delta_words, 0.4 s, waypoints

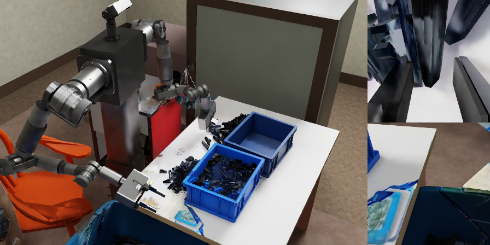R -103 1178 1157, 88 33 -33, -35 0 -94, 80. L 140 1312 1855, 11 97 22, -40 25 -88, 22. Camera 1332, 0 56 83, 100 0 0

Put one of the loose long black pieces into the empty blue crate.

R right 1 up 2 near 1 L left 1 up 5 away 1 tipaway 0 close 22
